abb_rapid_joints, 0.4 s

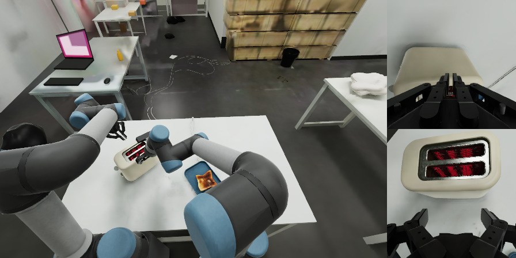R joints -151 -80 117 -146 -75 -7, 392 198 201, 16 39 -91, 65 -73 -20, 85. L joints -172 -71 94 -101 -114 -34, 540 361 210, -14 -42 -90, 72 -66 20, 8. Camera -85 -33 973, 66 -3 -75, -5 -100 -1
T_ROB_R: MoveAbsJ [-150.9,-80.4,116.9,-146.4,-74.6,-7.5], vmax, fine, tool0;
T_ROB_R: g_MoveTo 85.0;
T_ROB_L: MoveAbsJ [-172.1,-71.0,93.9,-100.7,-113.6,-34.4], vmax, fine, tool0;
T_ROB_L: g_MoveTo 7.7;

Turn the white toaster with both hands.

T_ROB_R: MoveAbsJ [-147.5,-77.9,117.0,-150.0,-73.5,-9.4], vmax, fine, tool0;
